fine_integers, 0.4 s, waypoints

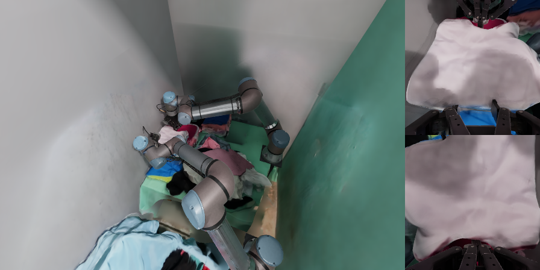R 733 -193 161, -1 -1 -100, 99 -16 -1, 0. L 734 0 149, 2 -49 -87, -100 -6 1, 55. Camera 233 546 1101, 24 -61 -75, -93 -36 0
73297,-19295,16068,-23882,-20392,234,0,73440,48,14871,19983,-18690,5157,5502

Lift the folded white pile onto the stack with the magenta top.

73287,-19478,16915,-23811,-20421,92,0,73381,-999,15774,19886,-18707,5270,5515
